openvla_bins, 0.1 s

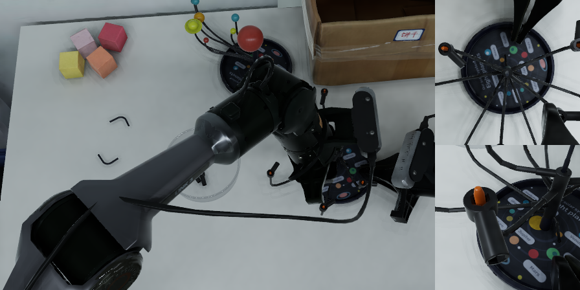R 235 41 909, -73 -5 68, 38 -86 34, 0. L 149 32 813, 37 38 85, -1 91 -41, 24. Camera 884, -11 -40 -91

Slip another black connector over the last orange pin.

127 128 127 128 128 128 0 128 129 131 128 128 128 0
